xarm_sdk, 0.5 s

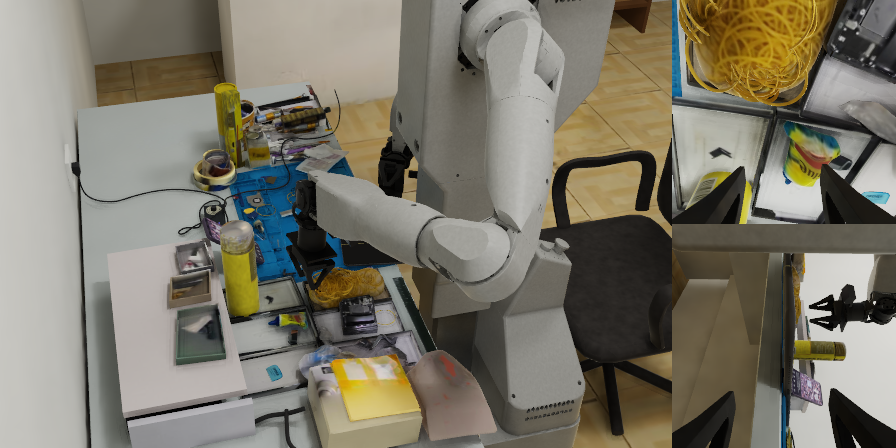R 122 -185 -2, 43 90 0, 0 0 100, 59. L 405 191 91, 9 3 -100, -24 97 1, 46. Camera 680 1550 1299, -19 -77 -61, -97 24 0
right.set_servo_cartesian([121.6, -184.9, -2.5, 90.2, 0.2, 154.4])
right.set_gripper_position(559)
left.set_servo_cartesian([404.5, 191.2, 90.6, 179.7, 5.5, -165.9])
left.set_gripper_position(432)

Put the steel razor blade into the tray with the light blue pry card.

right.set_servo_cartesian([121.8, -185.0, -2.4, 90.2, 0.2, 154.5])
left.set_servo_cartesian([389.6, 48.3, 86.5, 180.3, 3.2, -167.7])
left.set_gripper_position(427)
